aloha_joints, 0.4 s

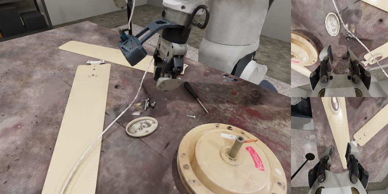R joints -105 63 83 -115 -34 -44 -20, 349 -253 201, 7 41 -91, 97 16 15, 41. L joints 3 -65 6 -76 -7 27 -67, 529 107 118, 21 -8 -98, -34 -94 0, 44. Camera 806 355 384, -51 -57 -65, -74 67 0
[0.053, -1.131, 0.098, -1.318, -0.117, 0.478, -1.177, 0.35, -1.830, 1.098, 1.457, -2.010, -0.592, -0.759, -0.352, 0.33]

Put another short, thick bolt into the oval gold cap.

done
